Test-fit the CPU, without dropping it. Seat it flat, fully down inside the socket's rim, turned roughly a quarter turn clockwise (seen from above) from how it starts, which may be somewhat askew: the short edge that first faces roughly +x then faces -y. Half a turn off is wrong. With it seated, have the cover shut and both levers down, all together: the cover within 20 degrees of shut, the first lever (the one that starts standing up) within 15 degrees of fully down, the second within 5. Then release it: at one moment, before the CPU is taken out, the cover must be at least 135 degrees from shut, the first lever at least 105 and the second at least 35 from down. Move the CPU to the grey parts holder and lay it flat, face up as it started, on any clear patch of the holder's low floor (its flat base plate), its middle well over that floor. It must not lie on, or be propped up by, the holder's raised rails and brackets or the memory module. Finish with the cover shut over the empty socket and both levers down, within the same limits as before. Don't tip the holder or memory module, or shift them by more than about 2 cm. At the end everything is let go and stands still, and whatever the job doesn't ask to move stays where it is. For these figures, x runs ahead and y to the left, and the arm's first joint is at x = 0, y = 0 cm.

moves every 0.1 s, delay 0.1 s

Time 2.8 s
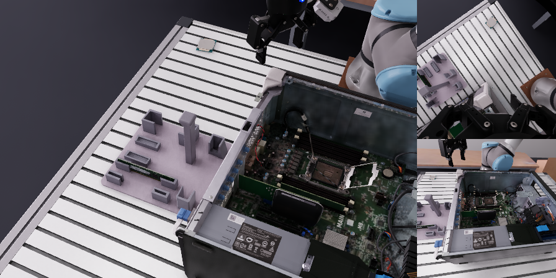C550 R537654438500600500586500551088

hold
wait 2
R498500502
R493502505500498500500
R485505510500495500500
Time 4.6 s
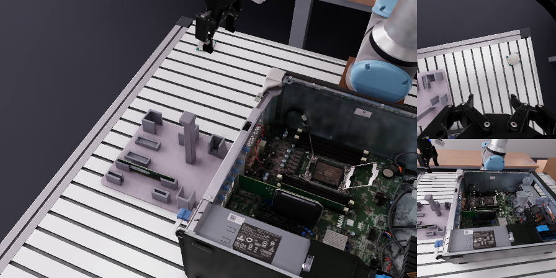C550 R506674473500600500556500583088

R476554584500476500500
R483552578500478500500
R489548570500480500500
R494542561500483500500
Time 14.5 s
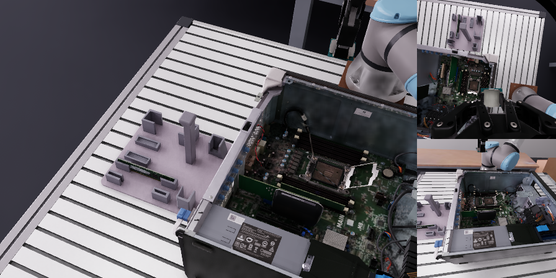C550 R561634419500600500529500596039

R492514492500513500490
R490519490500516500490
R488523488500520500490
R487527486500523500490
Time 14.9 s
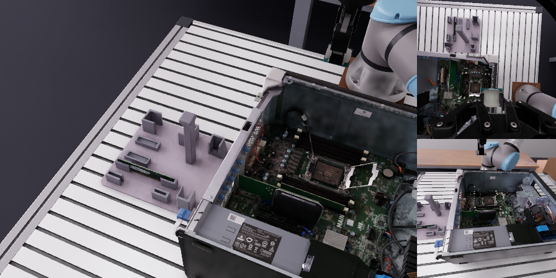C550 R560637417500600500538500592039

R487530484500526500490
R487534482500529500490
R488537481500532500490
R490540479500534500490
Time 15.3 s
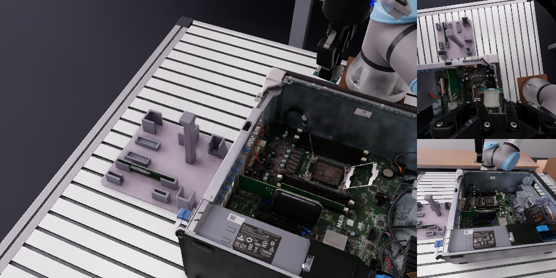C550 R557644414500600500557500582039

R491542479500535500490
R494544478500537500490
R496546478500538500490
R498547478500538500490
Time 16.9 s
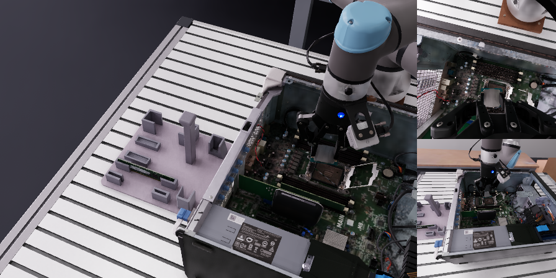C550 R560684397500600500597500478039

R511521495500518500490
R509517497500515500490
R507512498500511500490
R505508499500507500490
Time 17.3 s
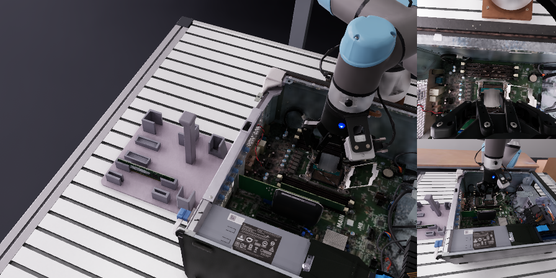C550 R562689395500600500593500462039

R503505499500504500490
R502503499
hold
hold
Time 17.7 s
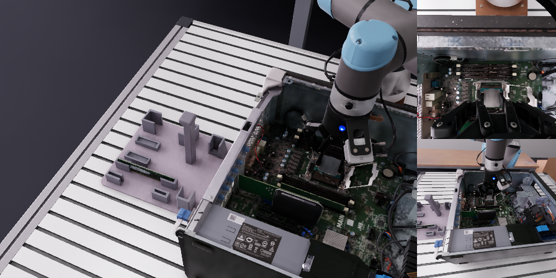C550 R563690395500600500591500458039

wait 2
R500502500
R500504500
R500505500
R500506500
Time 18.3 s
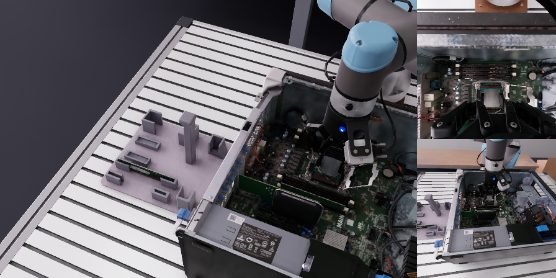C550 R563691395500600500591500458039

R500506500
R500506500
R500505500
R500505500
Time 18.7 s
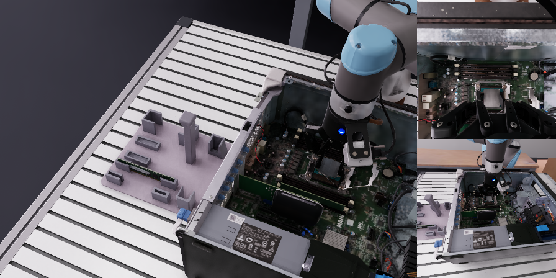C550 R563692395500600500591500458039

R500504500
R500504500
R500504500
R500504500
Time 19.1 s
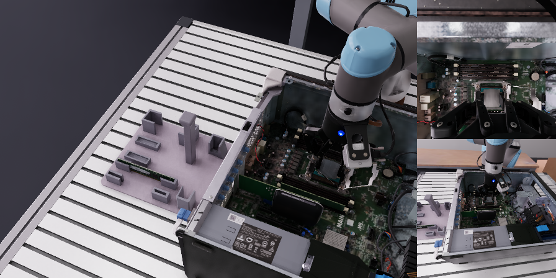C550 R563694395500600500591500458039

R500504500
R500504500
R500504500
R500504500
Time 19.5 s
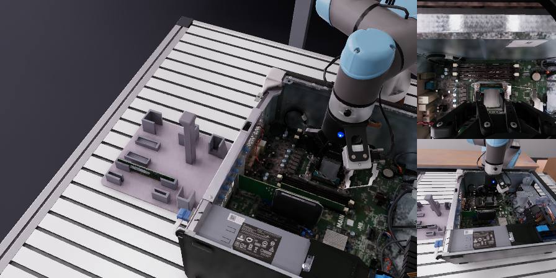C550 R563695395500600500591500458039

R500504500
R500503500
R500502500
R499502500
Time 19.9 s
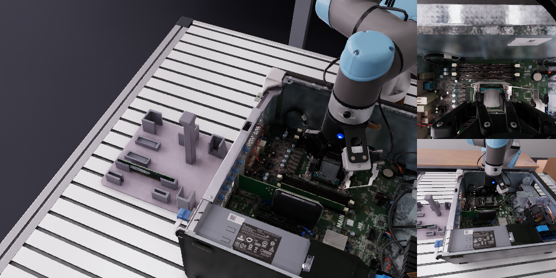C550 R563695395500600500591500458039

R499501500
hold
hold
hold
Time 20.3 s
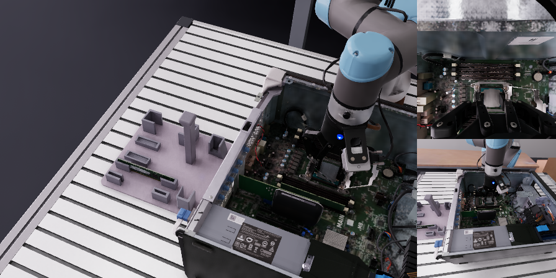C550 R563696395500600500591500458039

hold
R500500500
R500501500
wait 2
R500501500500500500514
R500501500500500500506
R500500500500500500506
R500500500500500500506
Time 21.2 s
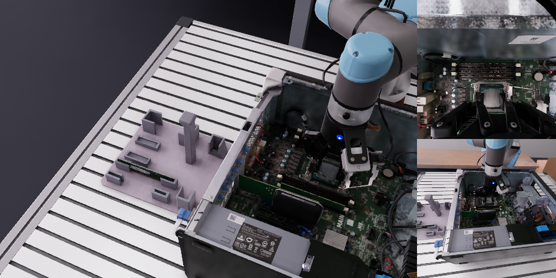C550 R563696395500600500591500458042

hold
hold
hold
hold
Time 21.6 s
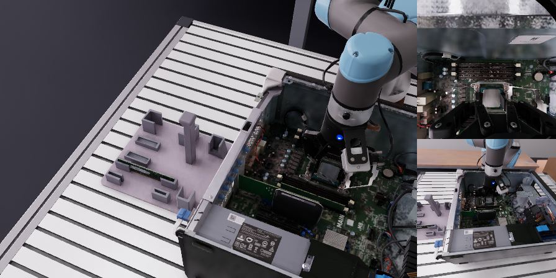C550 R563696395500600500591500458045

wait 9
R502495498500500500491
R504489496500500500491
R505484495500500500491
R507481493
R507479493
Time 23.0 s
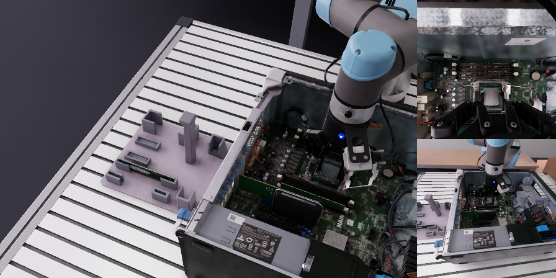C550 R564694394500600500591500458037

R506483494
R508485492500499500483
R511487490500499500483
R513487488500500500483
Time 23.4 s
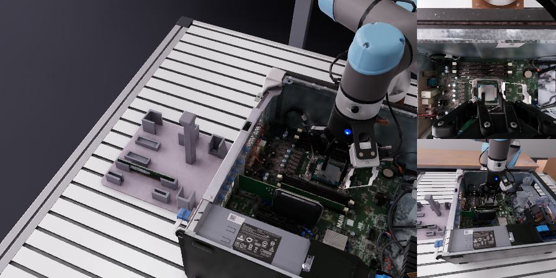C550 R565690392500600500591500458036

R515487487
R514488487500500500495
R515489486500500500484
R515489486500500500484
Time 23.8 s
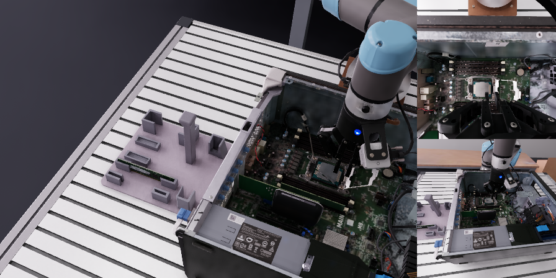C550 R568687390500600500591500458019

R516489485500500500484
R516489485
R515490487500500500495
R516492486
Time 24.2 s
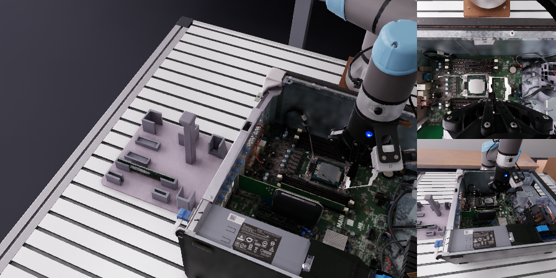C550 R572684386500600500591500458003

R517494486
R518496485
R519497485500500500490
R518498486
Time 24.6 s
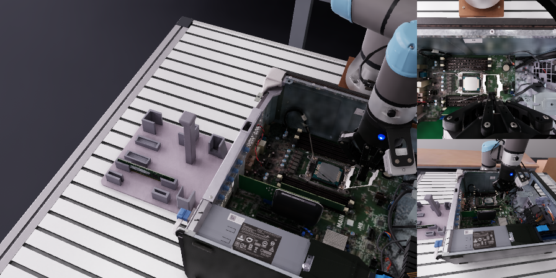C550 R576682383500600500591500458003

R517498487
R516498488
R514499489
R511503492
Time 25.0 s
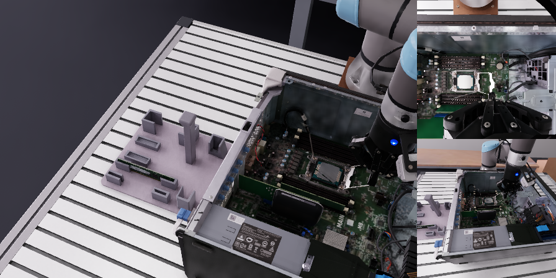C550 R580682379500600500591500458000

R508506494
R505509496
R503510497
R503511498
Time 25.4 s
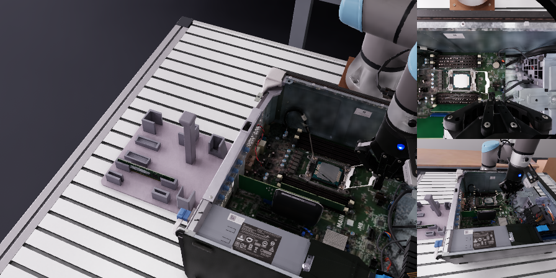C550 R582682378500600500591500458000

R502511499
R502510499
R502509499
R502508499
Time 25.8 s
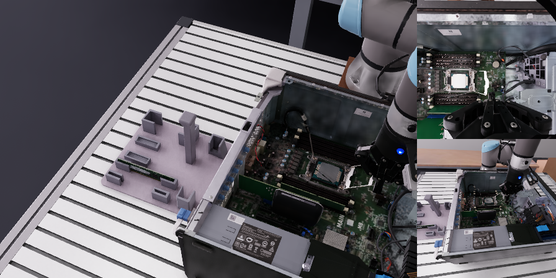C550 R582685377500600500591500458000

R502508500
R502507500
R502507500
R502506500
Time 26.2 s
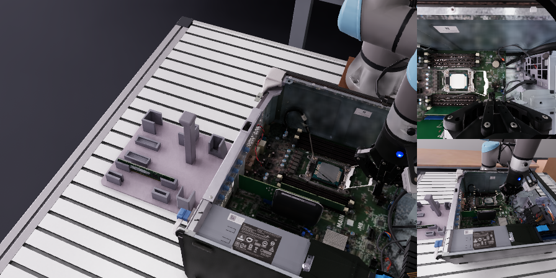C550 R582686377500600500591500458000

R501506500
R501506500
R501506500
R502506500
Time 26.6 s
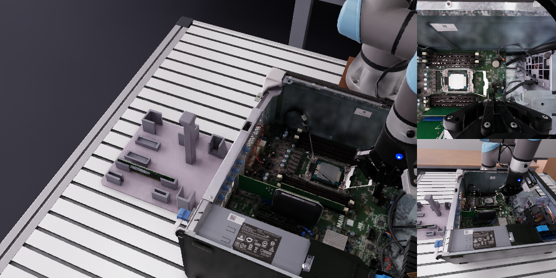C550 R582687377500600500591500458000

R502505500
R502505500
R502505500
R501505500
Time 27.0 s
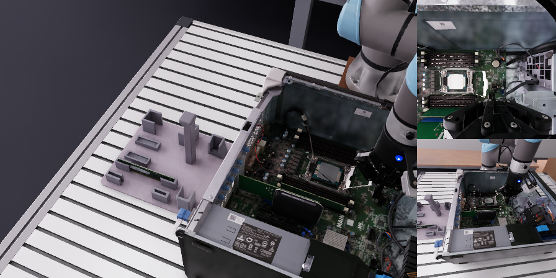C550 R582688377500600500591500458000

R501505500
R501504500
R501503500
R501502500
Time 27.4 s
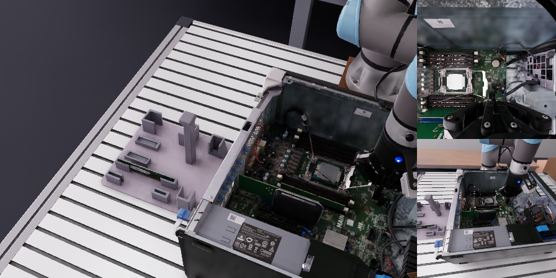C550 R582689377500600500591500458000

R501502500
R501502500
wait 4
R497495502
R494490503
R490486505
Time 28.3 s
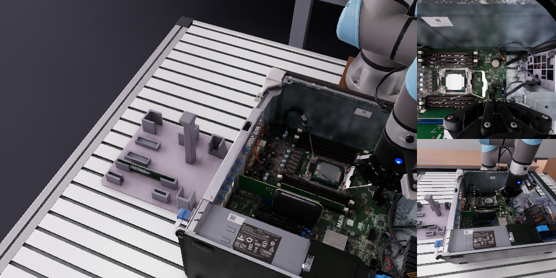C550 R583690377500600500591500458000

R486483505
R484482506
R483483507
R482484507
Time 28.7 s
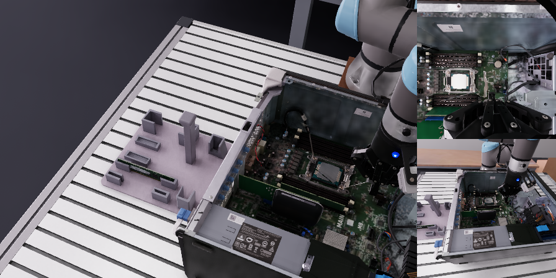C550 R580686378500600500591500458000

R481485508
R480487508
R479489508
R479492509
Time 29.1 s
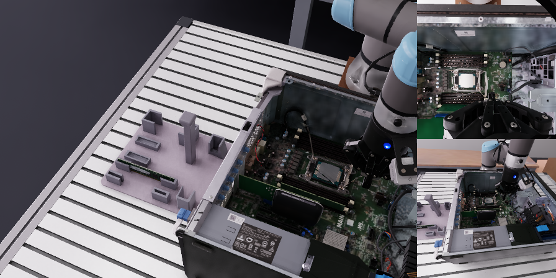C550 R576683380500600500591500458000

R478494509
R478496509
R478498509
R479500509
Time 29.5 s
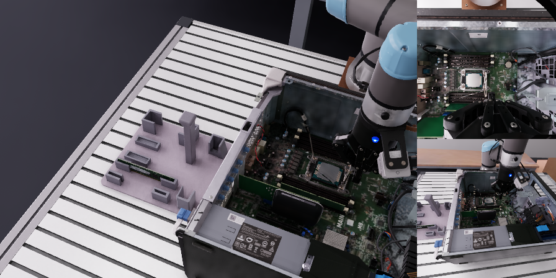C550 R572682382500600500591500458000

R479501509
R480503508
R481505508
R482507508
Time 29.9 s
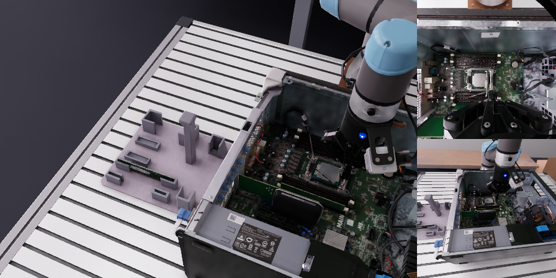C550 R567682384500600500591500458000

R483508508
R483510508
R484511507
R485512507
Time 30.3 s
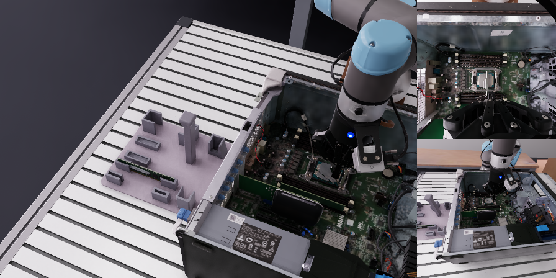C550 R563684386500600500591500458000

R486513506
R489510505
R490511504
R491511504
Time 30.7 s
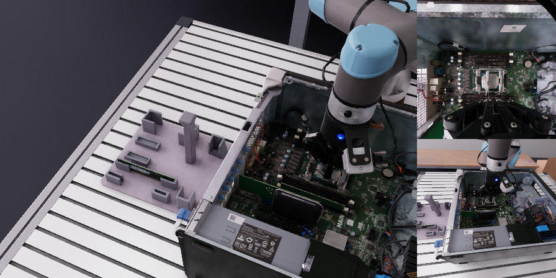C550 R560687387500600500591500458000

R493510503
R494510503
R495509503
R495509502
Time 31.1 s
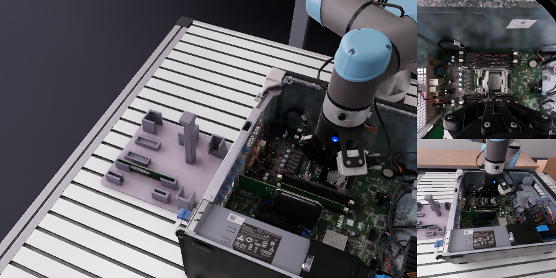C550 R558689388500600500591500458000

R495509502
R496506502
R497504501
R496502500
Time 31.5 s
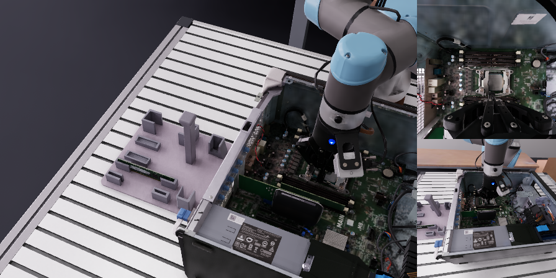C550 R557691388500600500591500458000

R495501498
R494501497
R493500496
R492499496
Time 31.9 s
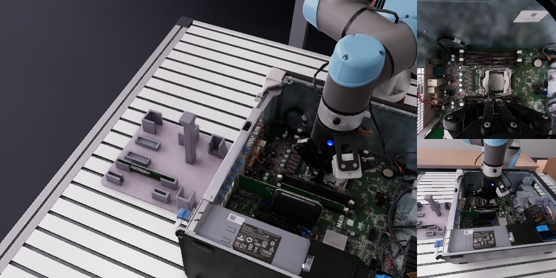C550 R557692388500600500591500458000

R492499496
R493499496
R494499497
R495500498
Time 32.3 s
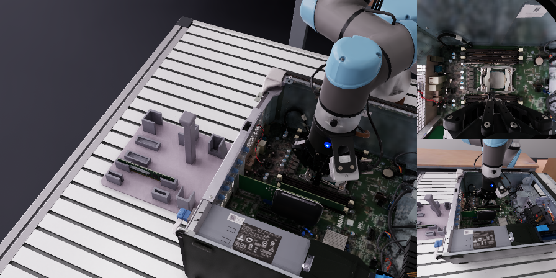C550 R555692387500600500591500458000

R496501499
R496502500
R497502500
R497503500
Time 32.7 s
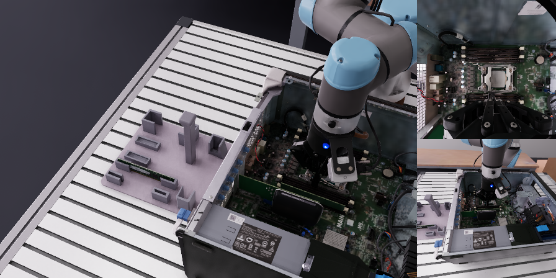C550 R555692387500600500591500458000

R497503500
R498504501
R498503501
R498504501
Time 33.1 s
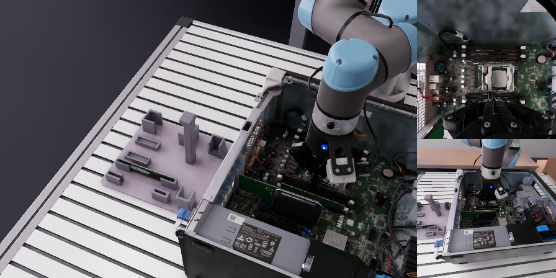C550 R554693386500600500591500458000

R498504501
R498504501
R498503501
R498502501
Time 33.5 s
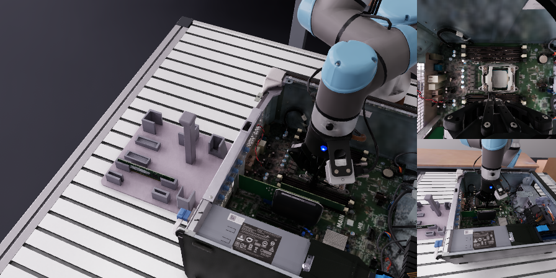C550 R554694387500600500591500458000

R498501501
R498501501
hold
hold
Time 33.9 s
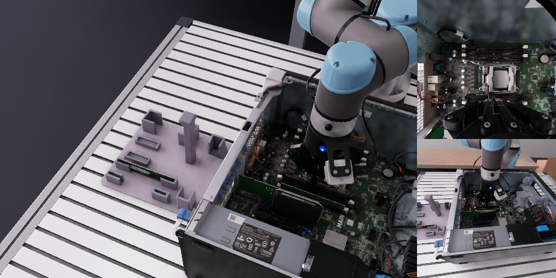C550 R554694387500600500591500458000

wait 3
R500494501500497499500
R500488503500494499500
R500482504501492498500
R499480504500491499500
R499481507501485497500
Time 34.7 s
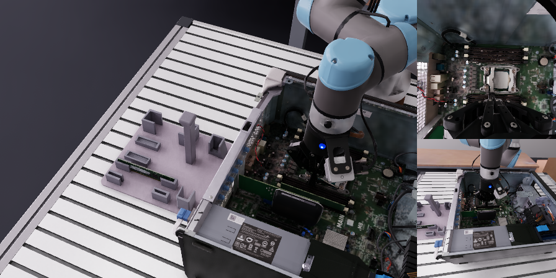C550 R554693388501600500592499461000

R499483509501479497500
R498485512502474496514
R498486514502470495500
R498487515502468495505
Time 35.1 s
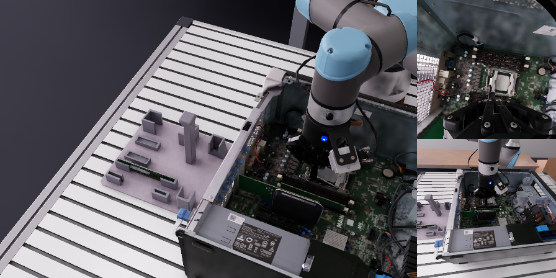C550 R554689390503600502597497476000

R498487516502467494505
R498487516502467494500
R498487516502467494492
R497487517502467494500
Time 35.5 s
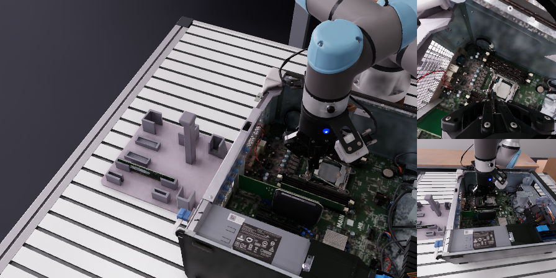C550 R553686393507600505600493503006

R497487517502467494500
R497487517502467495500
R497487517502467495500
R497487516502467495514
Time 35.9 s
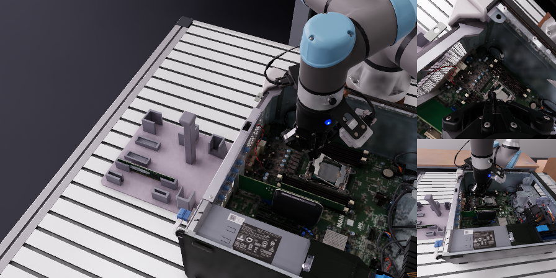C550 R553683397510599509595487530006

R497487516502466494500
R498487516502466494506
R498487517502466494506
R498487517502467494500
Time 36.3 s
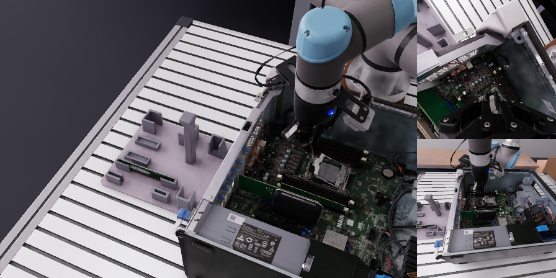C550 R552680401512598514582482554018

R497487517502467495493
R497488516502467495500
R497488516502467495500
R498493513502474496500
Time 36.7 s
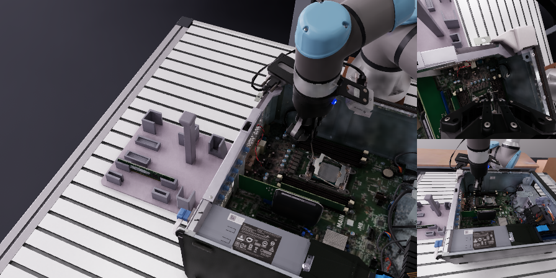C550 R552678405512597519563478574012

R499497510501481497500
R499500507501488498500
R500502505501492499500
R500503505501495499500
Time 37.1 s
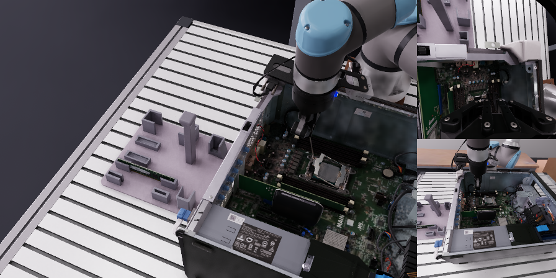C550 R552676408511597522548475584012

R500504504500496499500
R500504503500497499500
R500504503
R500504502500498500500
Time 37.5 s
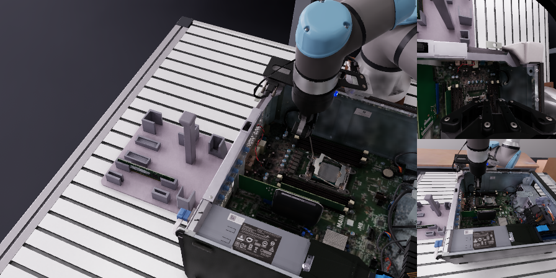C550 R552677409511597523545475586012

R501504502
R501504502500498500500
R501503503
R500503503501498500500
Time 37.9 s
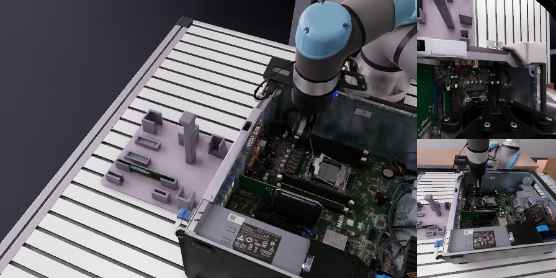C550 R552678409511597523543475587012

R500503503501498500500
R500503502501497500500
R500504502
R500503501
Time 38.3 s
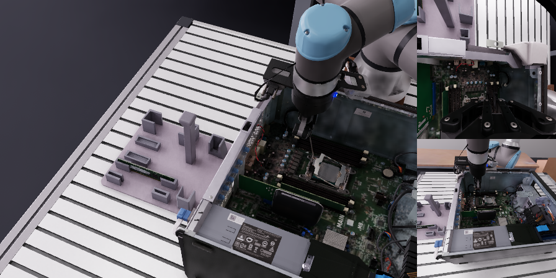C550 R552679410511597523542474587012

R501502501
hold
hold
hold
